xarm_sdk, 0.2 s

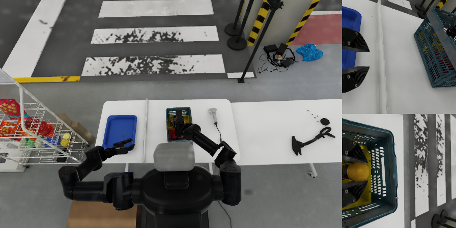R 594 -45 172, 72 -3 -69, -5 -100 0, 34. L 414 317 128, 53 -51 -68, -82 -11 -56, 29. Camera -107 9 1489, 49 0 -87, -4 -100 -2
right.set_servo_cartesian([594.0, -45.2, 172.2, -179.8, -46.3, -2.8])
right.set_gripper_position(304)
left.set_servo_cartesian([414.1, 317.3, 128.4, -140.7, -28.4, -104.0])
left.set_gripper_position(259)

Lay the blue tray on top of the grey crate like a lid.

right.set_servo_cartesian([593.9, -44.9, 172.2, -179.7, -46.2, -2.8])
right.set_gripper_position(132)
left.set_servo_cartesian([384.6, 376.0, 94.6, -137.3, -20.9, -104.9])
